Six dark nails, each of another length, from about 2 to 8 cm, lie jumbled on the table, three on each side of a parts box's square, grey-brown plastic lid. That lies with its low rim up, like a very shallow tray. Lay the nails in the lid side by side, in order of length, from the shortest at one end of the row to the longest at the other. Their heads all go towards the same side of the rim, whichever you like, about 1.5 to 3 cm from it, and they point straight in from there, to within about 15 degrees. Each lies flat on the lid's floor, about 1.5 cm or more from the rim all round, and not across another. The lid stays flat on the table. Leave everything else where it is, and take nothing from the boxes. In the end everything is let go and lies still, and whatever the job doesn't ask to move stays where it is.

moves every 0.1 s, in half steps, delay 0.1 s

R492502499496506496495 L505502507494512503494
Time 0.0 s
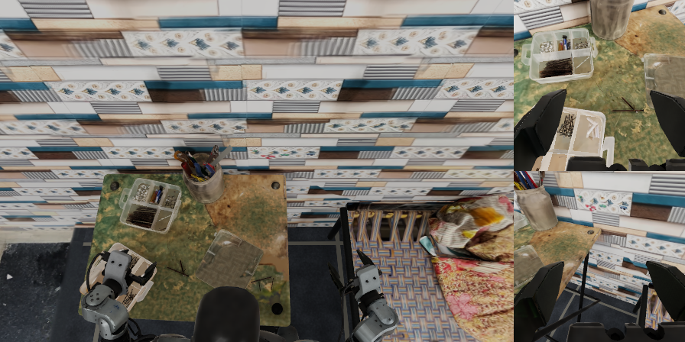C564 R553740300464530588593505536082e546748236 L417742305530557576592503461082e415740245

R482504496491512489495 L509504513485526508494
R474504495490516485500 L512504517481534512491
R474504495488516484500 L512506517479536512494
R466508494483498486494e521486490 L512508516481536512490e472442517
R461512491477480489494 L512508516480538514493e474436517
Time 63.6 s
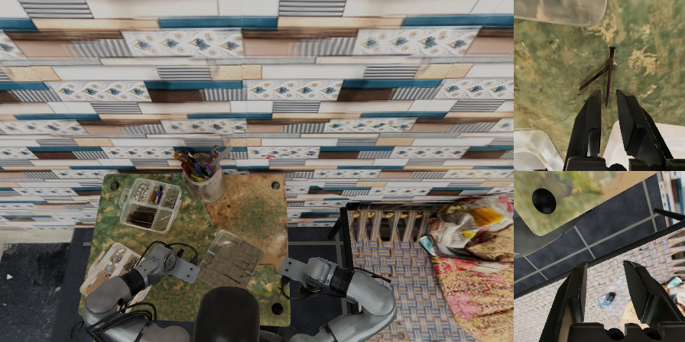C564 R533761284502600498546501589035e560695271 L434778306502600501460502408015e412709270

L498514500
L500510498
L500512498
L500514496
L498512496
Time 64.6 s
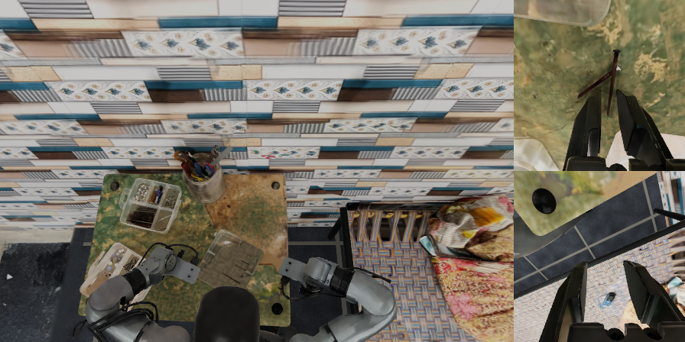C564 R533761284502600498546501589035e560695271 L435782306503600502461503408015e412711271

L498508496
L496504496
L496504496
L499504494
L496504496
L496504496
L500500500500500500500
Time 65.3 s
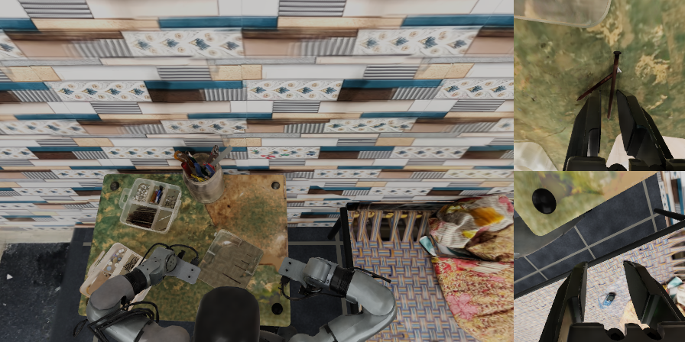C564 R533761284502600498546501589035e560695271 L435783306503600502460503408015e413711272

hold
L500498500
L500496498
hold
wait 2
L502498502
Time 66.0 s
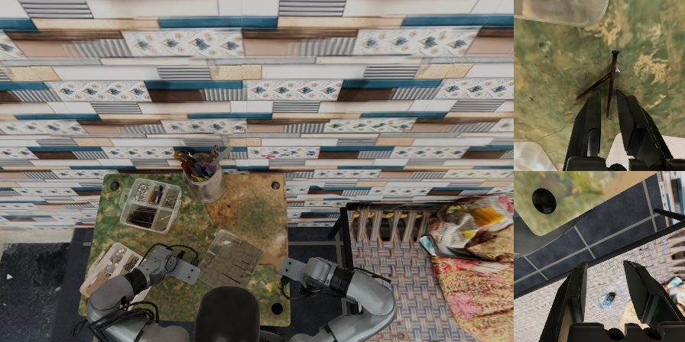C564 R533761284502600498546501589035e560695271 L434783306503600502460503408015e412711272

L502500502
L500502502500500500486
L500502502500500500486
hold
hold
hold
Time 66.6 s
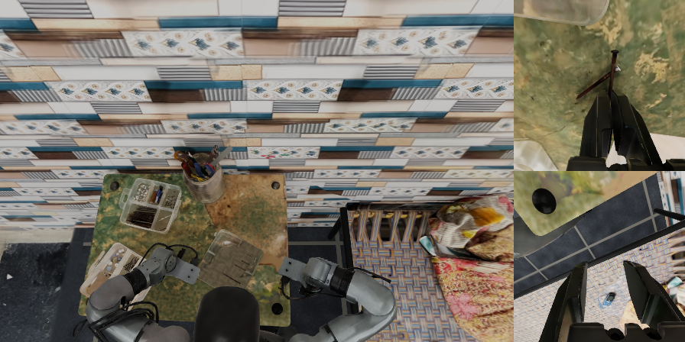C564 R533761284502600498546501589035e560695271 L434783306503600502460503408003e412711271

hold
L502490500
L502478500
L500464498
L500456498
L504468500
L506484503
L504494502
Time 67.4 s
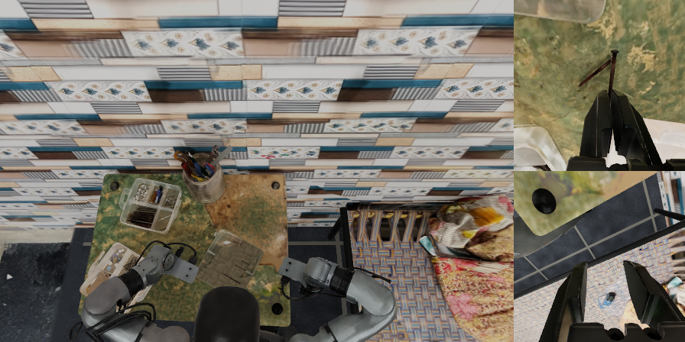C564 R533761284502600498546501589035e560695271 L434777306502600501460502408003e412708270

L502494504
L502494504
L502494504
L502496504
L502498502
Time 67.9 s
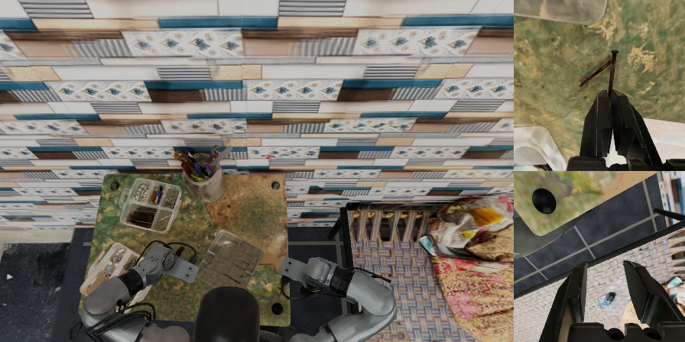C564 R533761284502600498546501589035e560695271 L434776306503600502460502408003e412708270

hold
hold
hold
L527502495500502500499
L554504488500504500499
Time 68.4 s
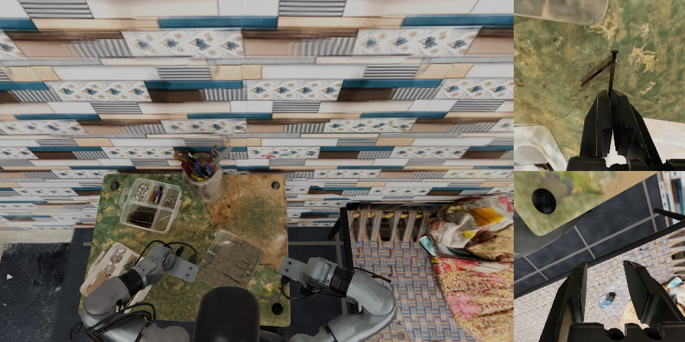C564 R533761284502600498546501589035e560695271 L435776306503600502460503408003e412708270

L574502484500506500499
L578500483
L572500484502502502499
L571500482502502502499
L572498484
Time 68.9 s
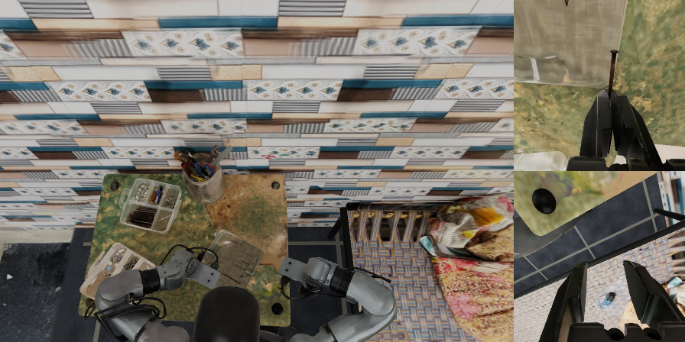C564 R533761284502600498546501589035e560695271 L451777302503600501456502410003e417712278

L554498488502502502499
L543498491
L541498493502502502499e534526522
L543498493e532524520
L532502500504502500499
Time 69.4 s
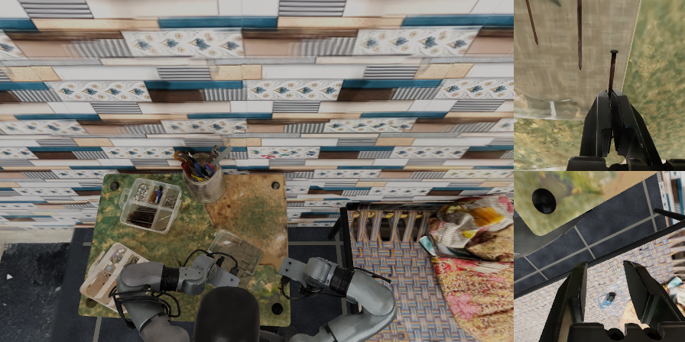C564 R533761284502600498546501589035e560695271 L464777299503600500454501411003e426717286

L526504499
L524508499502504500499
L518506500
L514508500
L510508499502502500499
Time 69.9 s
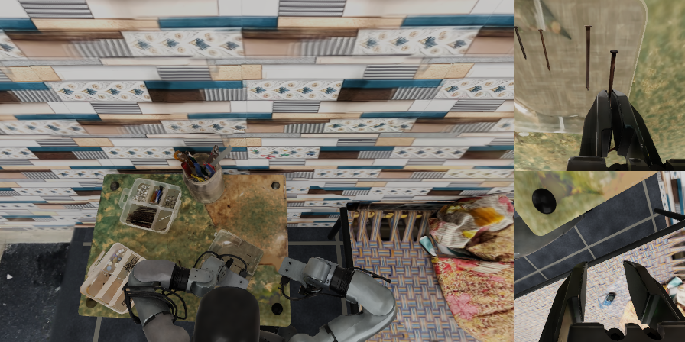C564 R533761284502600498546501589035e560695271 L470777298503600500453502412003e431721289

L510510499502504500499
L510510499
L506508499
L504510496502506502499
L504510496502506502499
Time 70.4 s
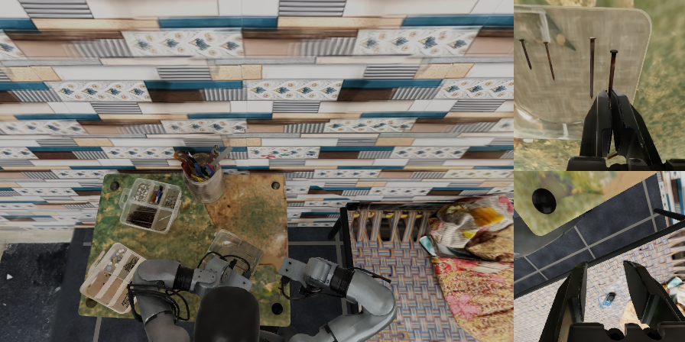C564 R533761284502600498546501589035e560695271 L472778298503600501452503413003e433722289

L502508498500506502499
L500506500
L500504498
hold
hold
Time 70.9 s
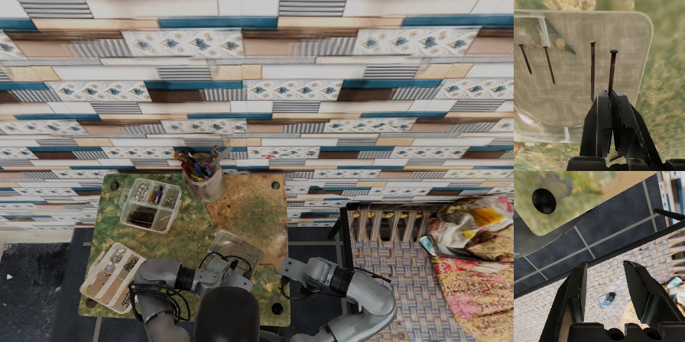C564 R533761284502600498546501589035e560695271 L473779298503600501450502413003e434722290

hold
hold
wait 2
L500504496
L501508494502496500499
L503512494
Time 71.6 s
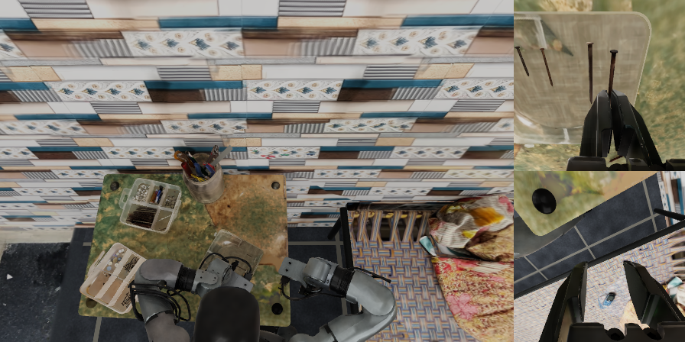C564 R533761284502600498546501589035e560695271 L473780297502600501449502414003e434723290

L501514494
L500510498
L498508500
L498504500500498500514
L498504500498500500508
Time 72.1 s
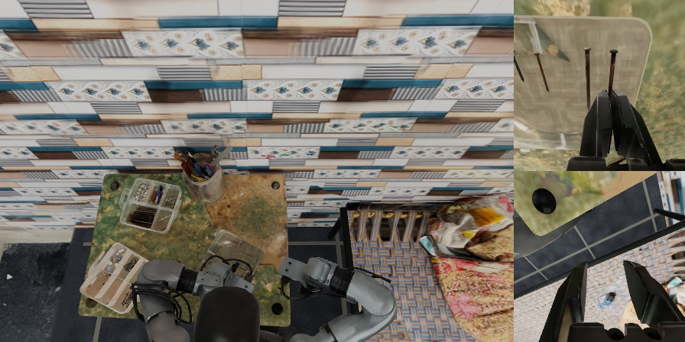C564 R533761284502600498546501589035e560695271 L473782296502600502450503413004e435724289

hold
hold
hold
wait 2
L500486498
L500472498
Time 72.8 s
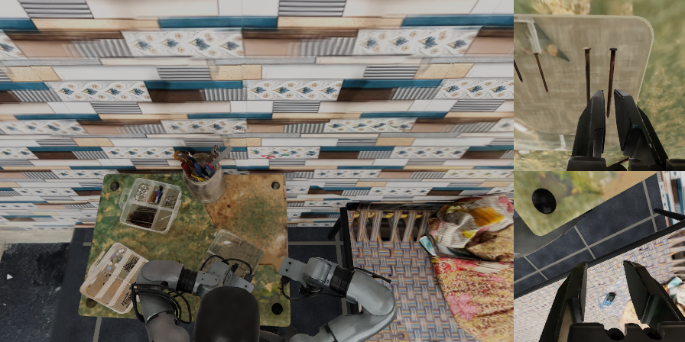C564 R533761284502600498546501589035e560695271 L473782296502600502450503413010e434724289

L477466507500510500505
L456468519500522498506
L439482521500530498500
L438496517498534498500
L444500516498528498500
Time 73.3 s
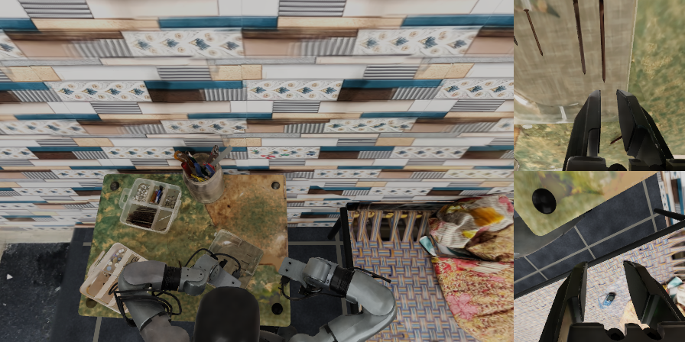C564 R533761284502600498546501589035e560695271 L464777300502600502442502418015e426716286

L441500519498530498500
L439500521500532498500
L454500517500526498500
L462500514500526498500
L464498516500526498500
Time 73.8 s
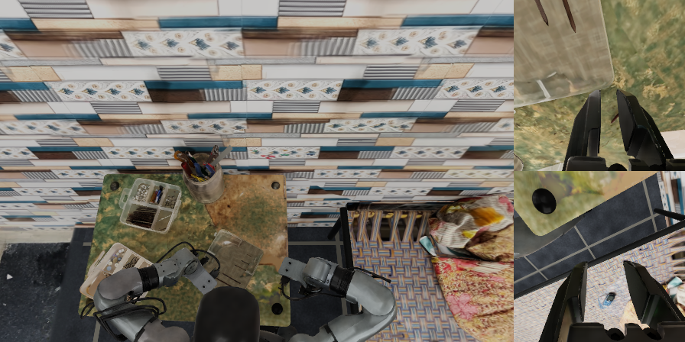C564 R533761284502600498546501589035e560695271 L451777303503600501428502431015e416710277

L464498516500522500500
L470500513500522500500
L475502511500520500500
L475502511502518500500
L483502510500514498500
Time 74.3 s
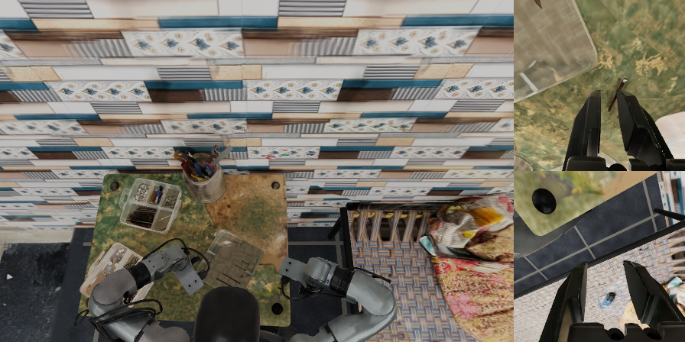C564 R533761284502600498546501589035e560695271 L444777306503600500417502444015e414708275

L485502508500514498500
L487502509500514500500
L489502507502516500500
L489502509502516500500
L493500507500522498500
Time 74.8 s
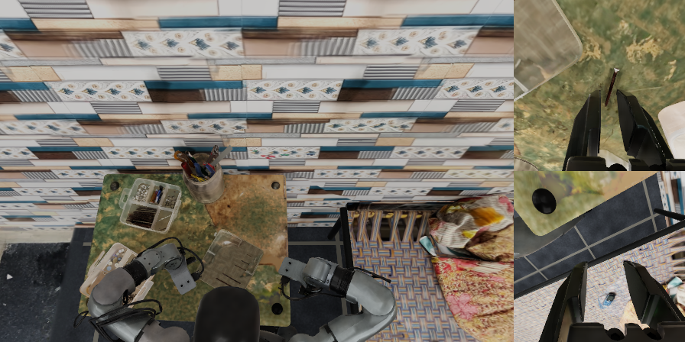C564 R533761284502600498546501589035e560695271 L441778306503600500411502454015e414708275

L491500507500526500500
L495500506500520500500
L498500504500510500500
L502498504e498508496
L504498504e496506496
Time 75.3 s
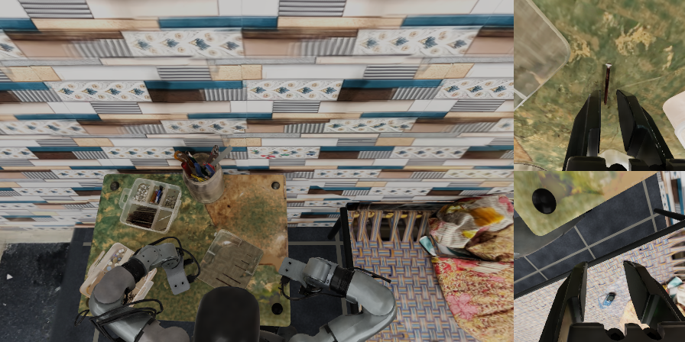C564 R533761284502600498546501589035e560695271 L440779306502600498406502466015e415708275

L507494509
L505492513506500497500
L504496504
hold
hold
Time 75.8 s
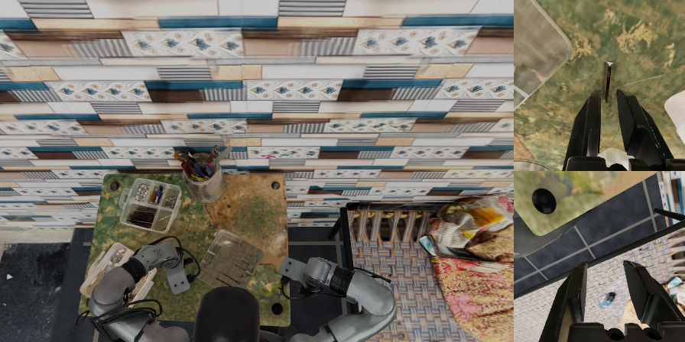C564 R533761284502600498546501589035e560695271 L440778307503600500406503466015e414709275

hold
hold
hold
hold
L498508500
L496514500
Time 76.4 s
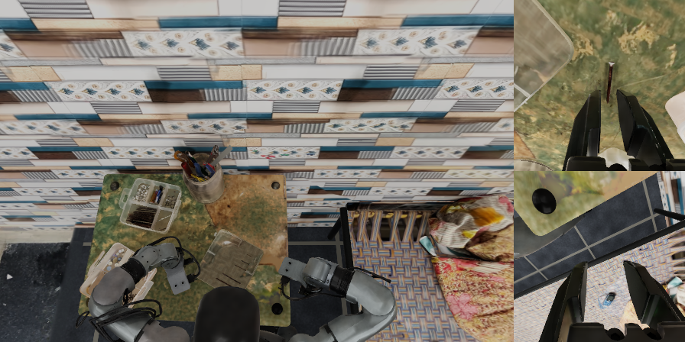C564 R533761284502600498546501589035e560695271 L440778307503600500406503466015e414709275

L496518500
L498520500
L498522500
L496522498
L496516498
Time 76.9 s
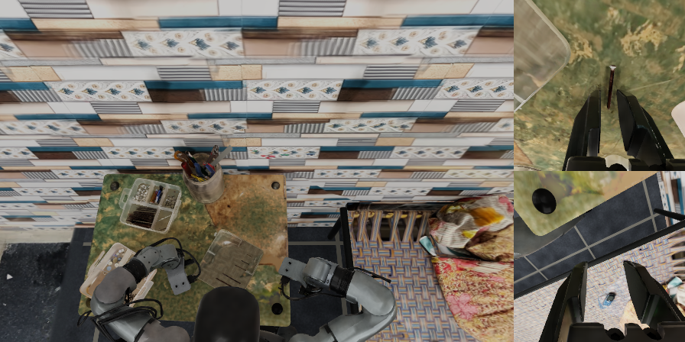C564 R533761284502600498546501589035e560695271 L440782307504600501406504466015e415710275

L496510496
L496506496
L496506496
L496506496498500502485
L496506496498500502485
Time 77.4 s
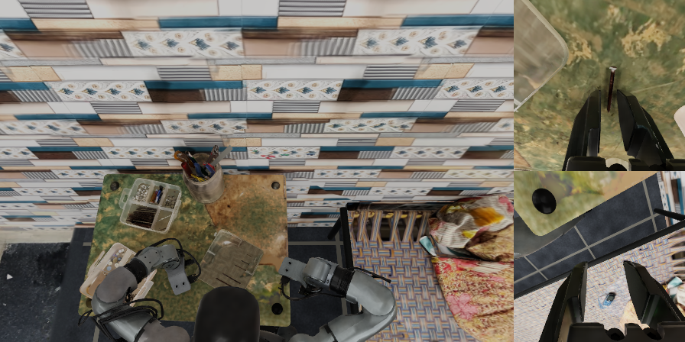C564 R533761284502600498546501589035e560695271 L440783308504600501406504466010e415711276

L501506494
L501506494
L501504494
L498504496
L498484496
L498464496
L500440496
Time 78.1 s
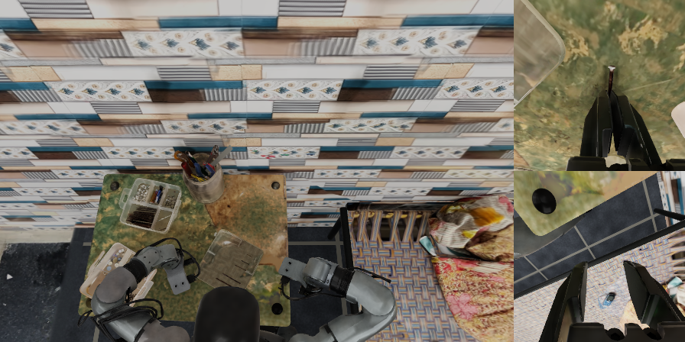C564 R533761284502600498546501589035e560695271 L439781308503600501406503466002e415710275

L504428496
L508448499
L508476497
L506494499
L504494502
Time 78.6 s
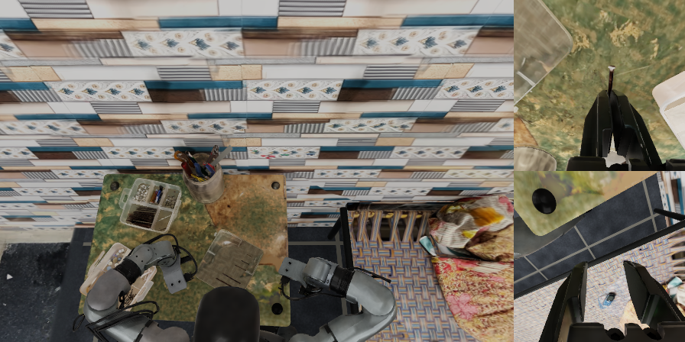C564 R533761284502600498546501589035e560695271 L439772307502600500406502466002e413706272

L504494502
L504494502
L504496502
hold
hold
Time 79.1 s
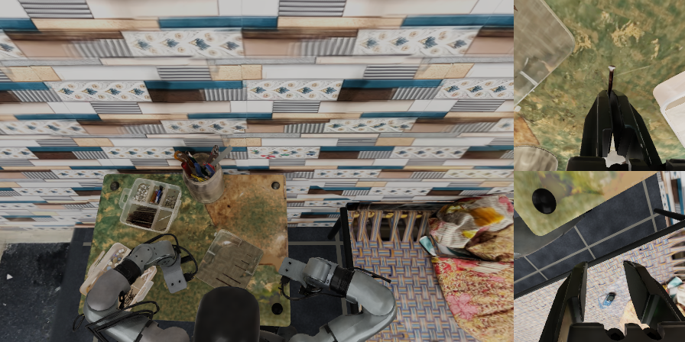C564 R533761284502600498546501589035e560695271 L439771307503600500406503466002e413706273

hold
L527504497500490500499
L553510496500480500499
L575516493500474500499
L578518489498474500499
L574516490498478500499
L571516492500476502499
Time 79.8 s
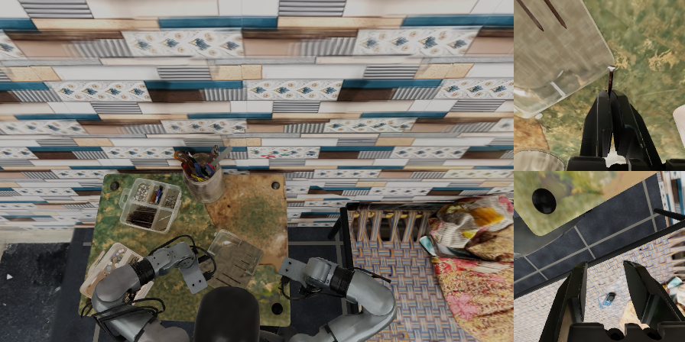C564 R533761284502600498546501589035e560695271 L453774306504600500411503455002e417709278

L573518492500474502499
L555514494500478502499
L553508496502476502499e535536526
L557506494502474502499e541538525
L547502497502482498499
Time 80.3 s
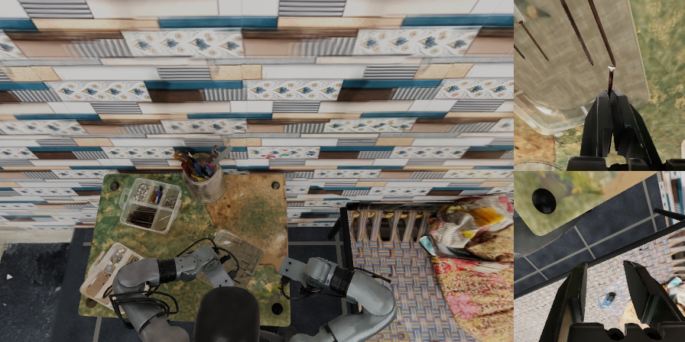C564 R533761284502600498546501589035e560695271 L467777304503600499420502441002e425715286

L536498506504478500499
L534500502502480500499
L534502498502482500499
L524504501502480500499
L522506501502480500499
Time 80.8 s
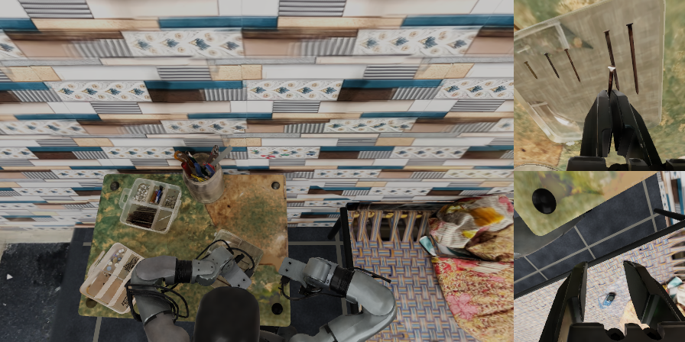C564 R533761284502600498546501589035e560695271 L476777304503600501429503430002e433720290

L522508501502482500499
L516506502502486500499
L512506501502488500499
L510506501500486500499
L512508501500484500499
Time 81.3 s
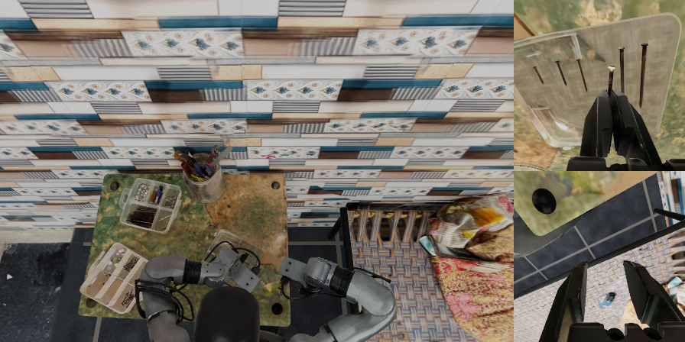C564 R533761284502600498546501589035e560695271 L479778304502600501437502422002e438723291

L512508501502486500499
L510506501502482500499
L508506501502476498499
L506504503502482498499
L504502502502492498499
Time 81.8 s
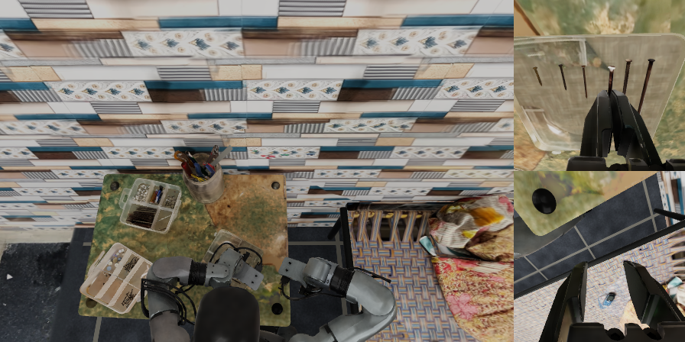C564 R533761284502600498546501589035e560695271 L481780303502600500449501414002e441725291

L504500502
L506500501
L504500500
L504500500
hold
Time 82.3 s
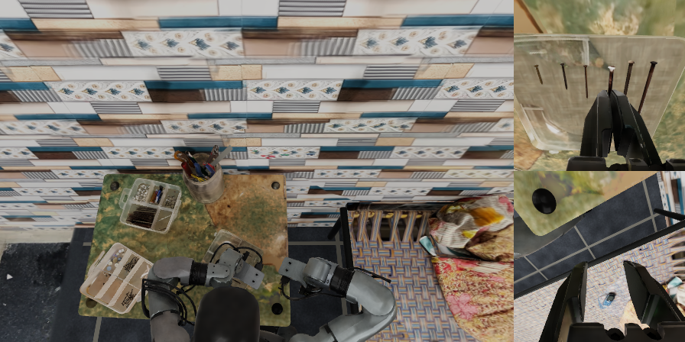C564 R533761284502600498546501589035e560695271 L481780303502600501451502413002e441726291

hold
hold
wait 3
L500504502
L500508502
L500510502
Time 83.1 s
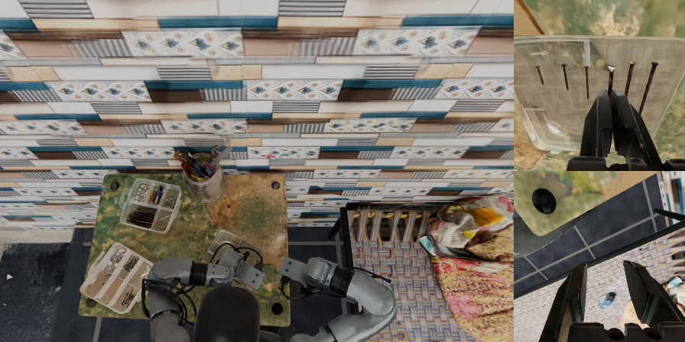C564 R533761284502600498546501589035e560695271 L481780304503600501450502413002e441726291

L500512502
L498510502
L498508502
L498504502500502502514
L496504502500502502508
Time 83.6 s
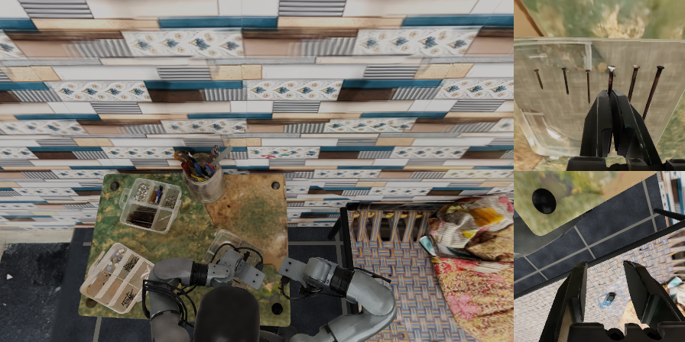C564 R533761284502600498546501589035e560695271 L481782304503600501450503413004e441727291

L496502500
L496502500
L494502499
L496502500
hold
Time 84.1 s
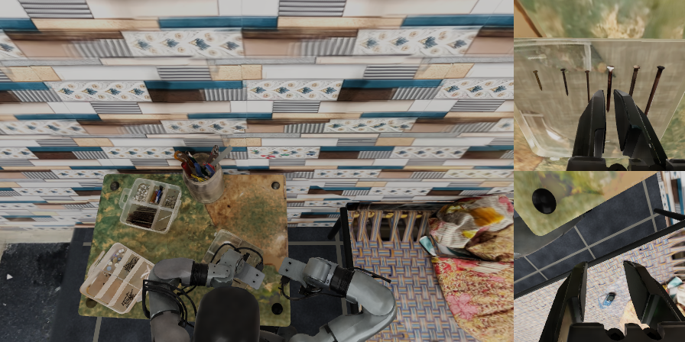C564 R533761284502600498546501589035e560695271 L481782304503600501450503414009e441727291

L498486500
L498472500
L492452499
L486440498
L482426500498498498526
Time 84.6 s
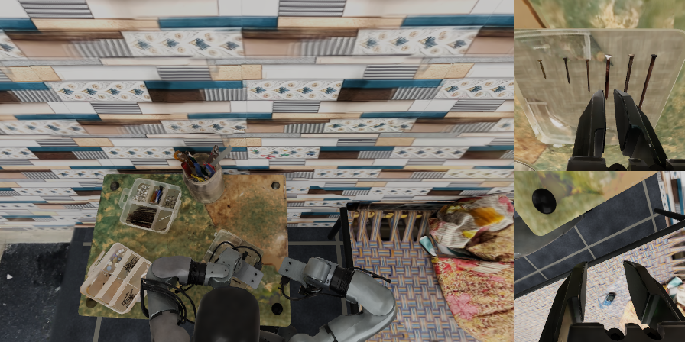C564 R533761284502600498546501589035e560695271 L479777304501600502449503414009e440724291

L482420500498500498526
L484432498498500498515
L488446497
L496466496
L500478498e496470500
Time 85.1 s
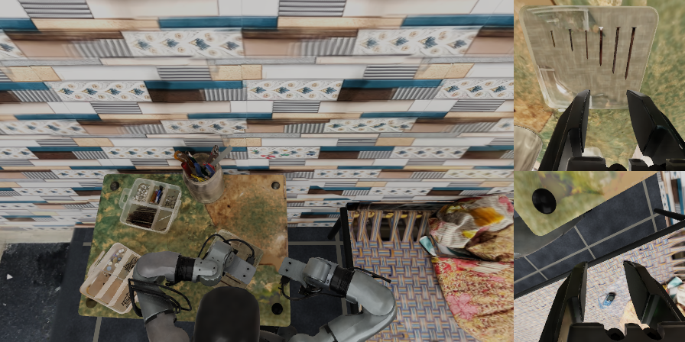C564 R533761284502600498546501589035e560695271 L475763305501600502450502414035e435714292

L502488498e498478502
L500496496
L501504494
hold
hold
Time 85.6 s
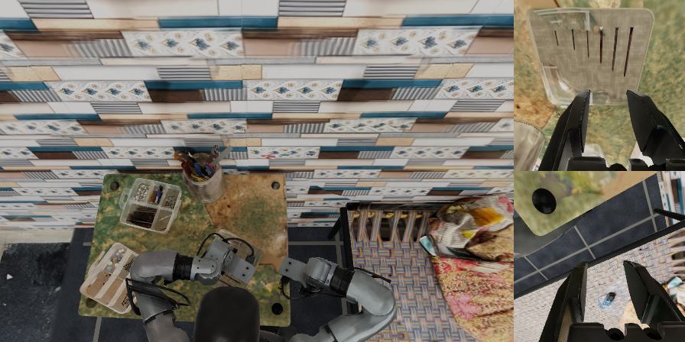C564 R533761284502600498546501589035e560695271 L475761305502600502450503414035e435711292

hold
hold
hold
hold
hold
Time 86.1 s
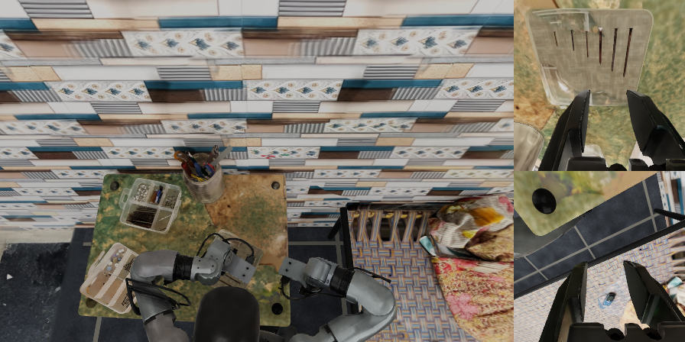C564 R533761284502600498546501589035e560695271 L475761305502600502450502414035e435711292

hold
hold
hold
hold
hold
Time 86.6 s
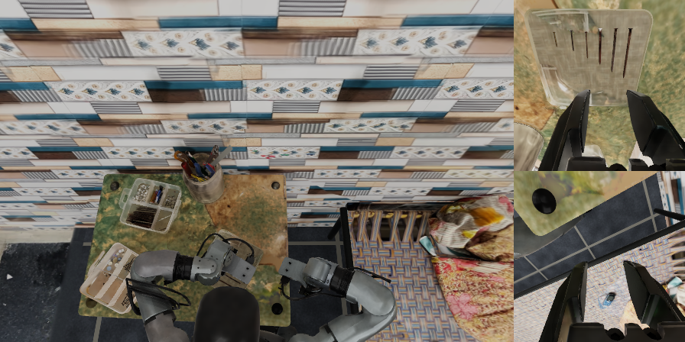C564 R533761284502600498546501589035e560695271 L475761305502600502450502414035e435711292

done
